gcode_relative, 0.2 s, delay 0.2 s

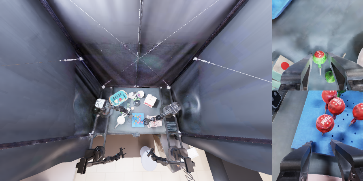R -169 -95 30, -17 78 -60, 98 22 1, 31. L -38 166 17, 3 4 -100, -79 62 0, 26. Camera -252 44 1246, 44 -3 -90, 0 -100 3

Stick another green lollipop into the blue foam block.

T1 G91 G1 X0.0 Y0.0 Z0.0 A0.0 B0.0 C0.0 S30.7
T2 G91 G1 X-3.6 Y-5.2 Z16.3 A-3.9 B3.0 C2.2 S7.9
